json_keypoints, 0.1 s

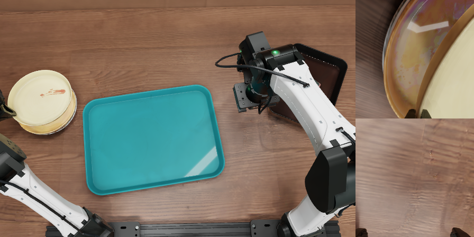R 334 -153 130, 4 0 -100, 15 -99 0, 50. L 332 516 96, 13 -31 -94, 58 -75 32, 3. Camera 27 41 900, 33 0 -94, -2 -100 -1
{"right": {"points": [329.0, -153.5, 250.1, 328.6, -118.7, 130.1, 339.4, -187.5, 130.3]}, "left": {"points": [317.3, 552.8, 209.7, 339.1, 507.5, 100.1, 325.6, 524.9, 92.7]}}

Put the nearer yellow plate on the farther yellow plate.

{"right": {"points": [329.1, -153.3, 250.0, 328.7, -118.5, 130.0, 339.3, -187.2, 130.1]}, "left": {"points": [312.5, 557.6, 200.7, 333.2, 512.5, 91.0, 321.6, 527.5, 84.5]}}
